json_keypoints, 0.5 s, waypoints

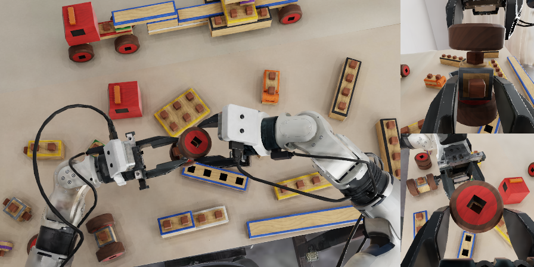R 296 -10 197, 13 85 -51, 99 -11 6, 51. L 299 30 156, 15 -99 3, -98 -16 -14, 31. Camera 70 17 929, 31 -3 -95, -10 -100 0
{"right": {"points": [280.7, -111.7, 258.1, 261.0, -5.7, 194.7, 331.2, -13.7, 199.0]}, "left": {"points": [280.4, 148.6, 153.2, 273.9, 26.1, 153.0, 323.5, 34.0, 160.0]}}

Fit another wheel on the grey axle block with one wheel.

{"right": {"points": [281.0, -109.7, 254.7, 281.3, -6.3, 192.1, 311.1, -9.6, 193.9]}, "left": {"points": [280.3, 148.6, 153.3, 288.9, 28.5, 155.0, 308.5, 31.6, 157.8]}}
